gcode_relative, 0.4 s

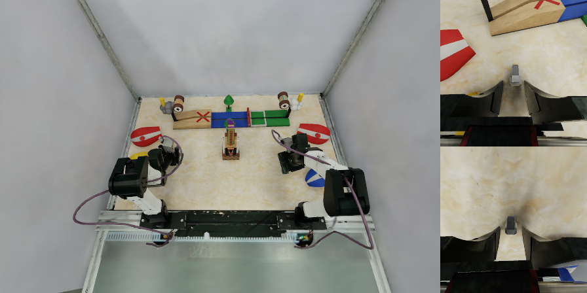R 247 -287 18, 32 10 -94, 30 -96 0, 50. L 341 292 22, 88 -21 -42, -23 -97 0, 49. Camera -156 12 972, 49 4 -87, 1 -100 -4

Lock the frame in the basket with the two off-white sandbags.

T1 G91 G1 X0.4 Y0.0 Z0.2 A0.0 B0.0 C0.0 S49.7
T2 G91 G1 X0.3 Y0.6 Z1.5 A0.0 B-0.2 C0.0 S48.5
